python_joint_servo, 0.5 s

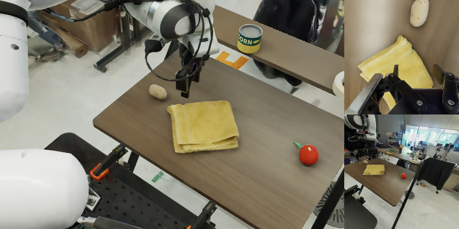R joints 45 51 -34 -99 38 135 66, 630 157 93, -3 1 -100, 96 26 -3, 69. Camera -90 -388 943, 52 44 -73, 65 -76 0
arm.servo_j([0.778, 0.882, -0.600, -1.724, 0.667, 2.364, 1.155])
arm.gripper.move(0.069)

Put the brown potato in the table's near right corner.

arm.servo_j([0.872, 0.904, -0.599, -1.684, 0.668, 2.371, 1.299])
arm.gripper.move(0.068)
